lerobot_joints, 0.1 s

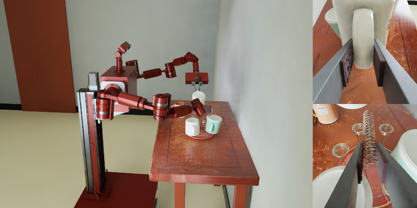R joints -7 74 3 -59 126 49 -56, 576 -29 149, 13 81 -58, 99 -16 0, 15. L joints -8 62 -14 -68 -124 72 44, 563 163 231, 7 -77 -64, -100 -9 0, 19. Torso joints 580. Base. Head 0 42. Camera 490 -1777 854, -11 93 -34, 99 11 0
{"right_j1.pos": -6.8, "right_j2.pos": 73.5, "right_j3.pos": 3.4, "right_j4.pos": -59.1, "right_j5.pos": 126.1, "right_j6.pos": 48.6, "right_j7.pos": -55.7, "right_grip.pos": 16, "left_j1.pos": -8.0, "left_j2.pos": 62.3, "left_j3.pos": -14.3, "left_j4.pos": -67.6, "left_j5.pos": -124.2, "left_j6.pos": 71.8, "left_j7.pos": 43.8, "left_grip.pos": 20, "t1.pos": 579.8, "forward.pos": 0.0, "left.pos": 0.0, "turn_left.pos": 0.0, "pan.pos": 0.0, "tilt.pos": 42.1}

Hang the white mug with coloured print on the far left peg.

{"right_j1.pos": -6.8, "right_j2.pos": 73.5, "right_j3.pos": 3.4, "right_j4.pos": -59.1, "right_j5.pos": 126.1, "right_j6.pos": 48.6, "right_j7.pos": -55.7, "right_grip.pos": 0, "left_j1.pos": 1.6, "left_j2.pos": 59.7, "left_j3.pos": -18.0, "left_j4.pos": -71.0, "left_j5.pos": -124.1, "left_j6.pos": 56.5, "left_j7.pos": 45.7, "left_grip.pos": 0, "t1.pos": 579.8, "forward.pos": 0.0, "left.pos": 0.0, "turn_left.pos": 0.0, "pan.pos": 0.0, "tilt.pos": 42.0}
